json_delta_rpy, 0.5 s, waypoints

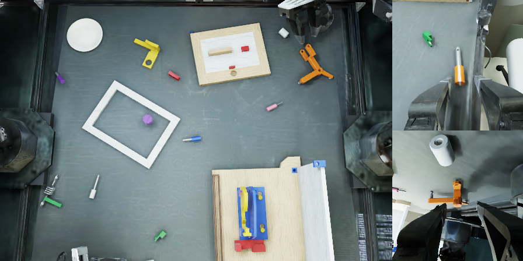R 301 -288 51, -61 -21 -77, 52 -83 -19, 38. L -290 176 21, 17 -85 -51, -98 -19 0, 30. Camera -122 3 857, 20 0 -98, 1 -100 0

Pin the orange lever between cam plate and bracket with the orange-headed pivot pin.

{"right": {"position": {"x": -9.1, "y": -1.5, "z": -4.0}, "rotation": {"roll": 0.0, "pitch": 0.2, "yaw": 0.5}, "grip": 0.63}, "left": {"position": {"x": 4.6, "y": -6.8, "z": -5.8}, "rotation": {"roll": 0.1, "pitch": -0.1, "yaw": 0.1}, "grip": 0.50}}
